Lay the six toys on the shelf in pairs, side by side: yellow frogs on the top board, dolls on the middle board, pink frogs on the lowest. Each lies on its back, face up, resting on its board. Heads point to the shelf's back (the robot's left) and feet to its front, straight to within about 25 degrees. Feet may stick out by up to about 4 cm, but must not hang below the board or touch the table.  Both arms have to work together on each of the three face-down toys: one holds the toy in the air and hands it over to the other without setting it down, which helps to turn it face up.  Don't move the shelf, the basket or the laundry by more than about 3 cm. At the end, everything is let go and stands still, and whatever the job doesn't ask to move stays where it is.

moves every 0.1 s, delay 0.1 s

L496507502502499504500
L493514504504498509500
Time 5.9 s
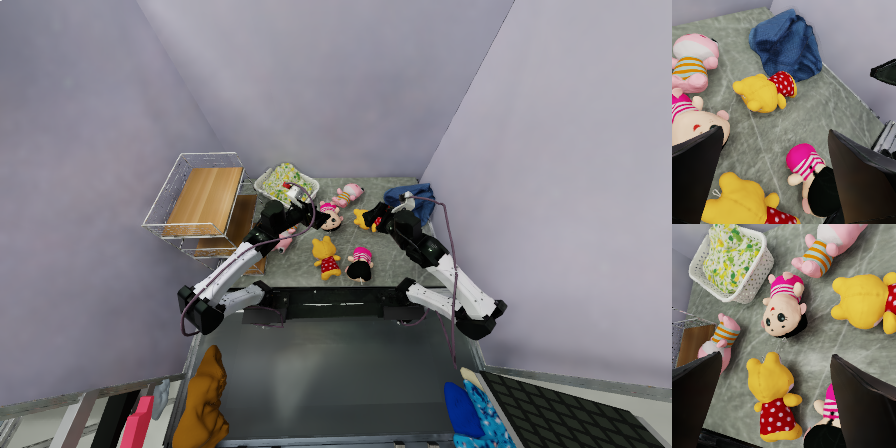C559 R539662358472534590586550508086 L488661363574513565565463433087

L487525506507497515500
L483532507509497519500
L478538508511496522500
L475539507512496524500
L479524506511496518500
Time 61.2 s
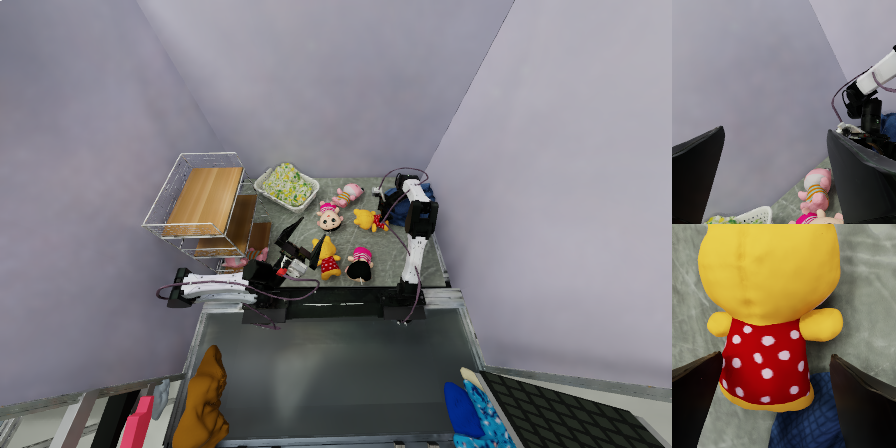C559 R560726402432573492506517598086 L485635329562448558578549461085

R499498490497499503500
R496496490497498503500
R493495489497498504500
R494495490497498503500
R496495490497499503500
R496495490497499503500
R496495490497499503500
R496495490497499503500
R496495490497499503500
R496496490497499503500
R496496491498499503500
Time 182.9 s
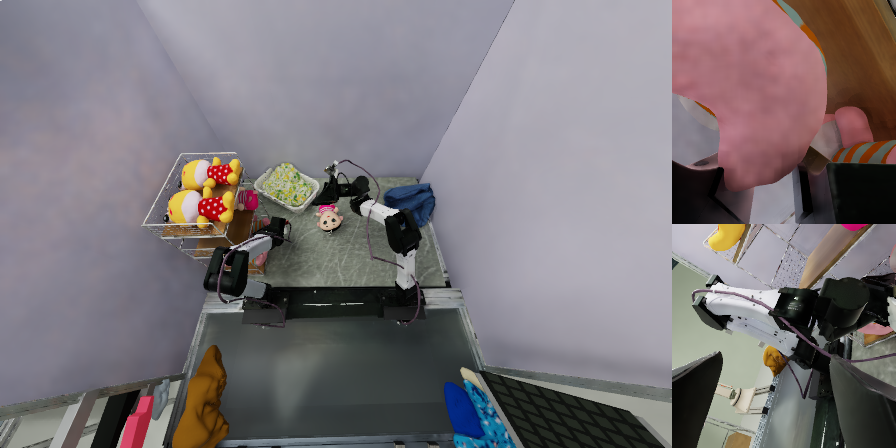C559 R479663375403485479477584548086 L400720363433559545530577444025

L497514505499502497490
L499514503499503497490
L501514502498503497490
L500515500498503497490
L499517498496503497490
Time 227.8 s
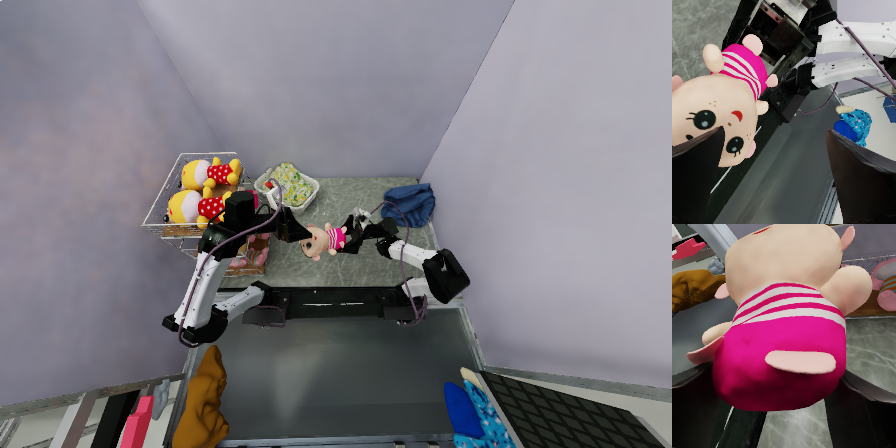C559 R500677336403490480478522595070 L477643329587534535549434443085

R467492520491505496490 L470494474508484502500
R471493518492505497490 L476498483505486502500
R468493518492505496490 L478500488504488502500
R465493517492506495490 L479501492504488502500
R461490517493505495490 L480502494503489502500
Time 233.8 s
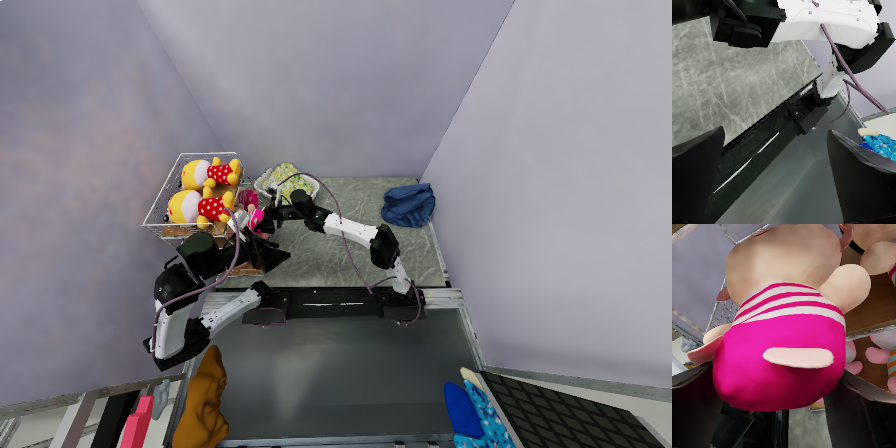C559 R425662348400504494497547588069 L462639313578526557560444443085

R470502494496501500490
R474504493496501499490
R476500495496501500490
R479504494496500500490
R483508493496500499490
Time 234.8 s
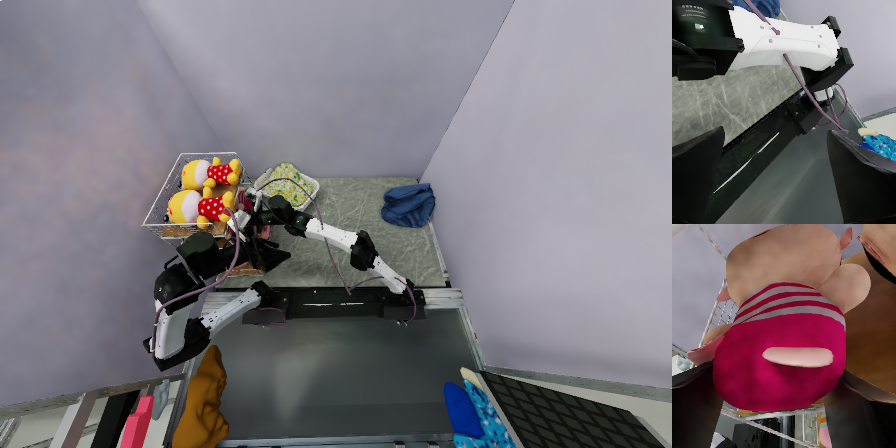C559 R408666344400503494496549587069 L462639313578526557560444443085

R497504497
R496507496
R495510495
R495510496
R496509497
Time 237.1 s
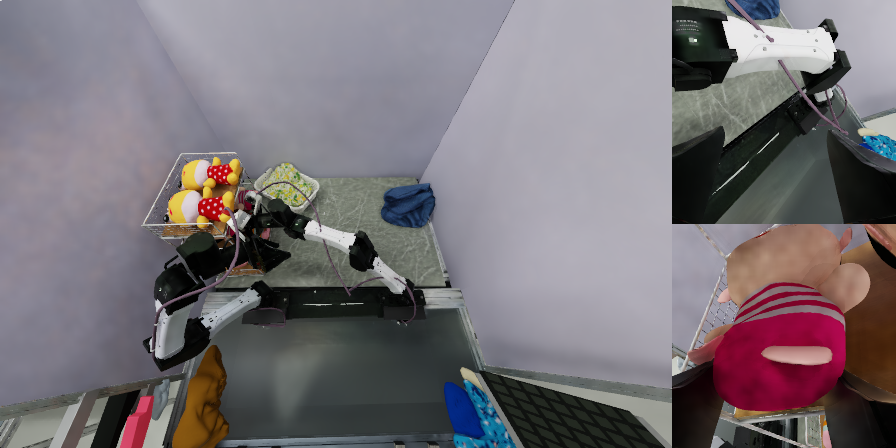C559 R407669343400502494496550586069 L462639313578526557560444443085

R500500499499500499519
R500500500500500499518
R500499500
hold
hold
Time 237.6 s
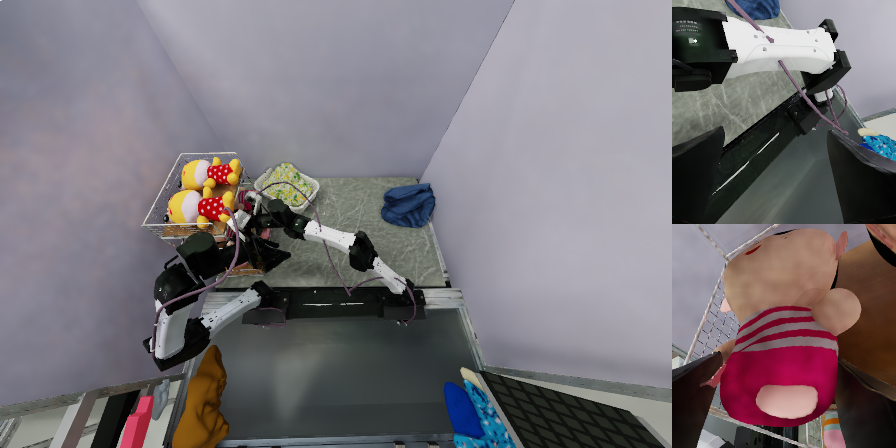C559 R407669342400502494496551586086 L462639313578526557560444443085

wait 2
R505495501501499501500
R511492502501499502500
R519492504
R527488506
R535481507501499500500
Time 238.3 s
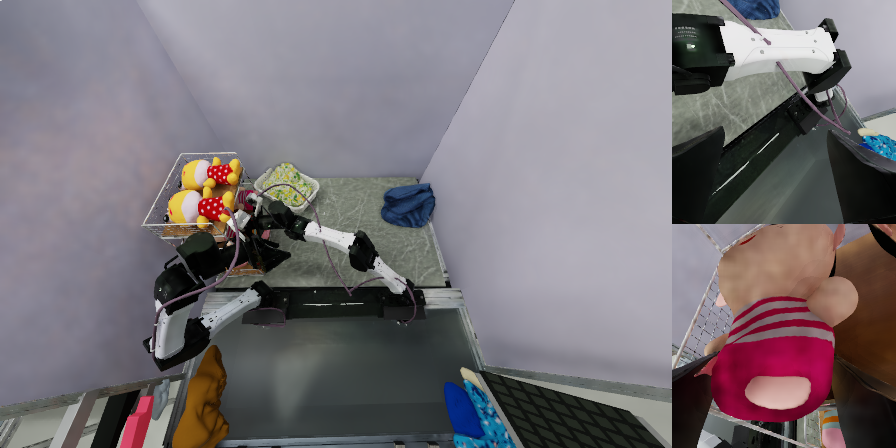C559 R407671342400502494496551586086 L462639313578526557560444443085

R540481513501500498500
R544474521504505497500
R546468525507509496500
R541467522508509497500
R536465523511511496500
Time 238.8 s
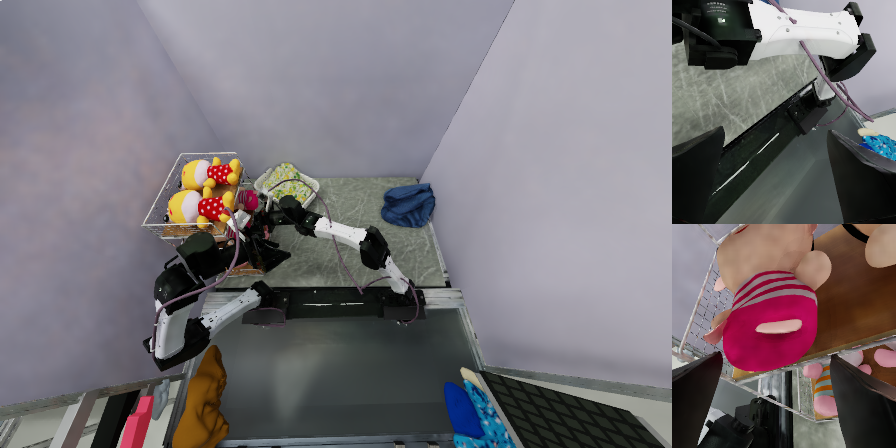C559 R419668347400507498502550586086 L462639313578526557560444443085

R533470527512513495500
R528478530512513493500
R525478532512513493500
R522473529511511496500
R519470524510509498500
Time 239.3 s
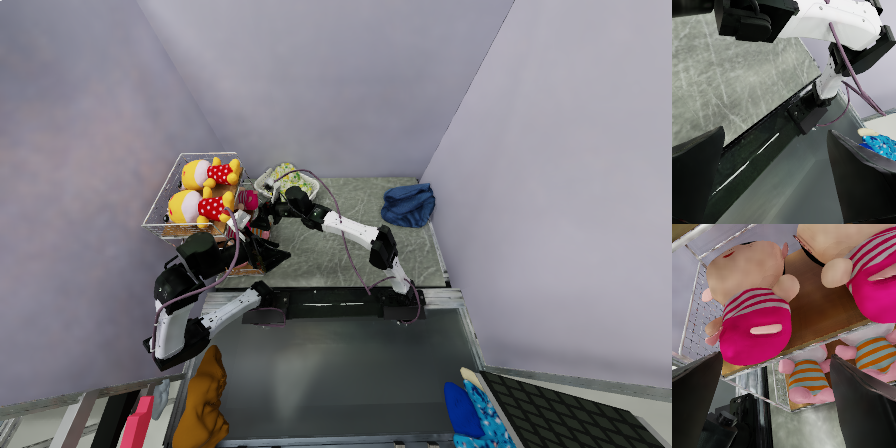C559 R426660355401512511515540590086 L462639313578526557560444443085

R516478516507506499500
R514484511505504499500
R512488508504503499500
R512488507503502499500
R512487507503502500500
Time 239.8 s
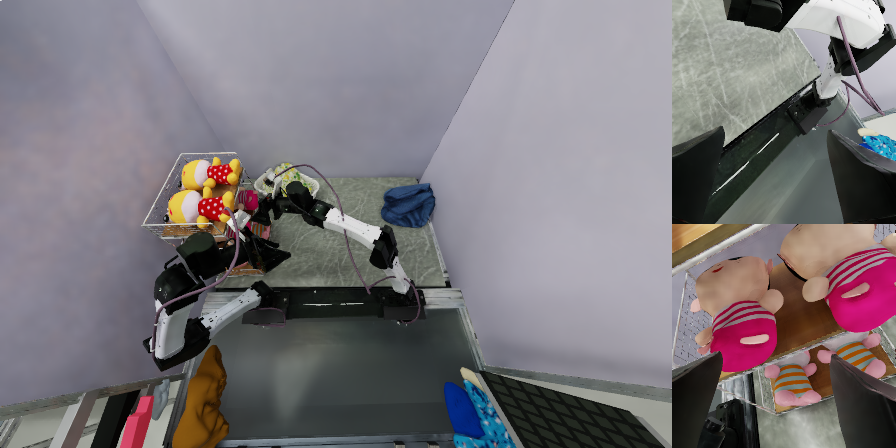C559 R427657358402512517520535591086 L462639313578526557560444443085

R511485506503502501500
R511485506504502501500
R511485506504502501500
R511485506504501501500
R511485505503501501500
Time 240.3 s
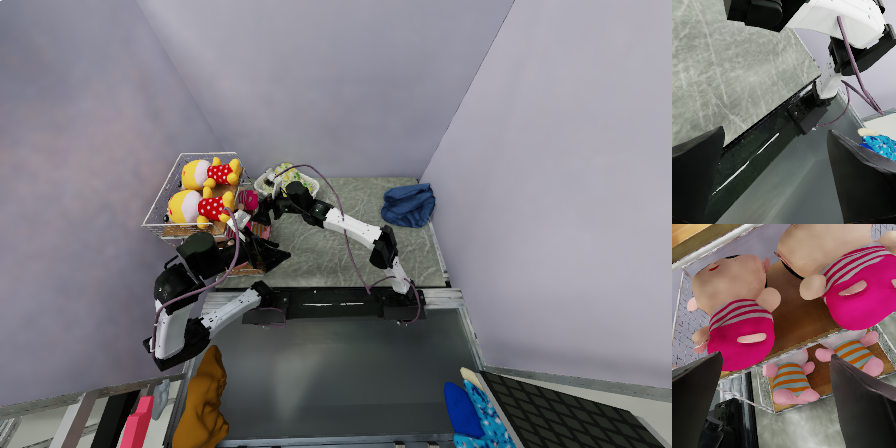C559 R427657358402513518521535591086 L462639313578526557560444443085

R511485505503501501500
R511485505503501501500
R511485505503501501500
R511485505503501501500
R511485505503501501500
R510485504503501501500
R509485502
R506487500
R503492498
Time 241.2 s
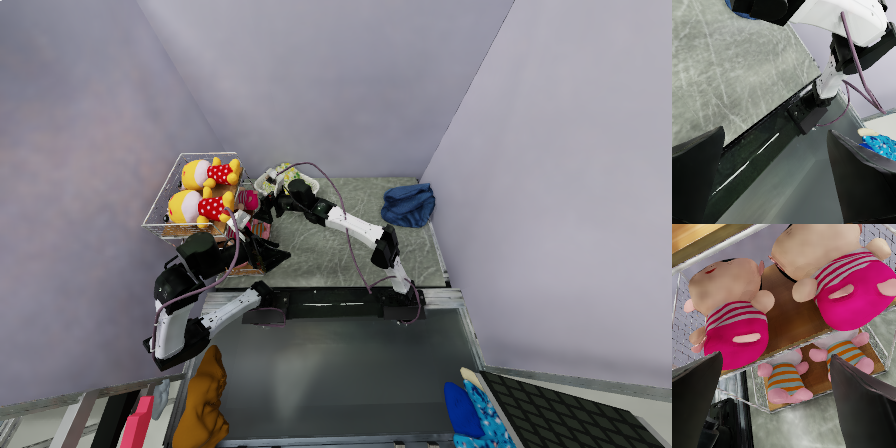C559 R430655360403513519522533592086 L462639313578526557560444443085

R501496499
R501496499
R501496499
R501496499
R501495499
R501495499
R501495499
R501495499
R501495499
R501495499
R501495499
R501496499
R501496499
R501497500
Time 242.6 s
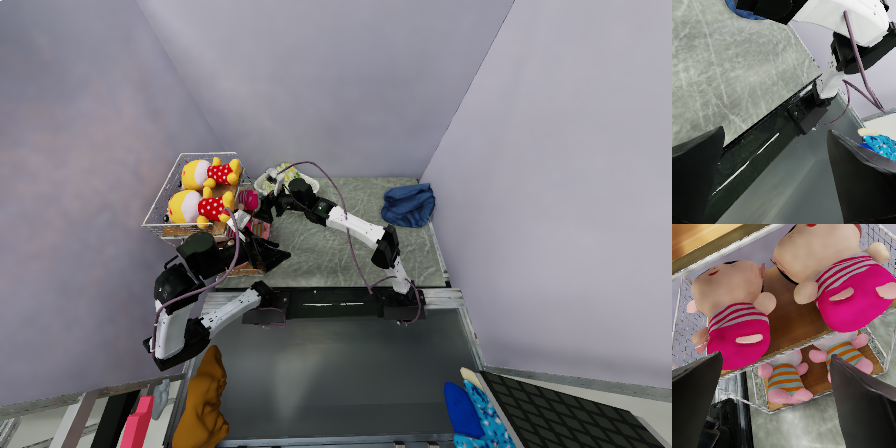C559 R430654360403512519522533592086 L462639313578526557560444443085

R500499500
hold
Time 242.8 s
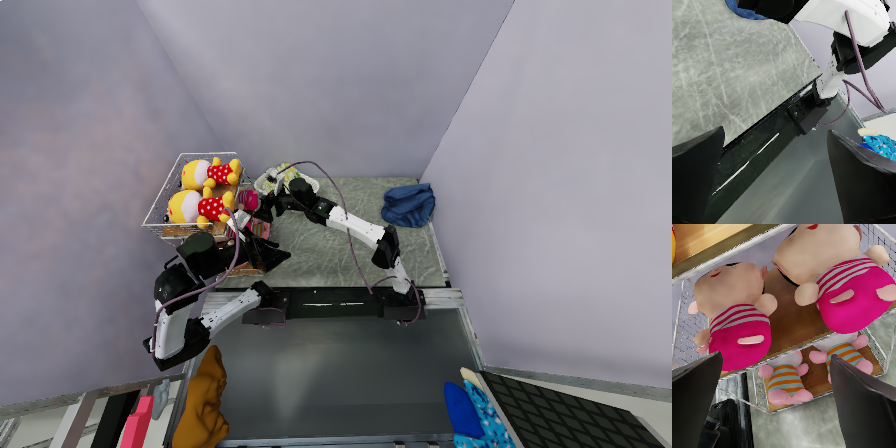C559 R430654360403512519522532592086 L462639313578526557560444443085

done
